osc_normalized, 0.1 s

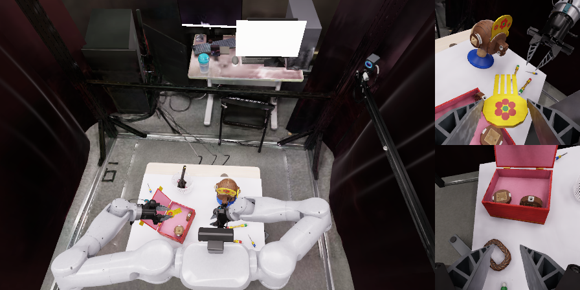R 245 39 228, -4 66 -75, 98 -11 -15, 29. L 258 252 297, 18 -80 -57, -80 -46 38, 50. Camera -105 -16 1518, 54 3 -84, 4 -100 -1

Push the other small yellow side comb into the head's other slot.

[-0.009, -0.032, -0.017, 0.011, -0.012, -0.025, 0.28, 0.000, 0.000, 0.000, 0.000, 0.000, 0.000, 0.82]
